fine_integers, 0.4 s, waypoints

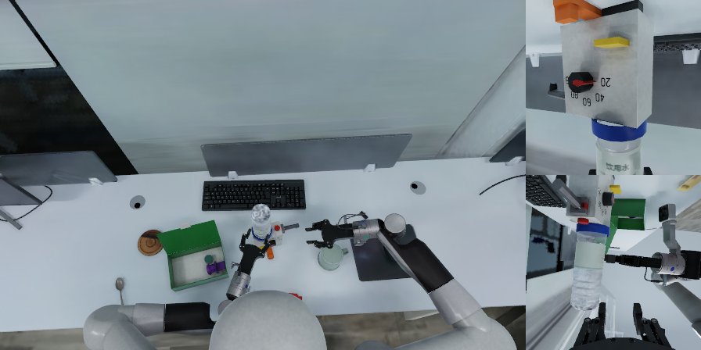R 390 -154 259, 5 93 -35, -100 2 -10, 33. L 420 21 195, 93 -38 1, 38 93 -1, 58. Camera 55 -5 1252, 50 0 -87, -4 -100 -2
39033,-15364,25933,-14834,14135,9217,3327,42017,2059,19466,2918,15453,-3149,5811

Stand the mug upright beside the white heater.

39168,-19267,25287,-17374,14589,8433,3370,38651,4563,18495,2630,16487,-4744,2980
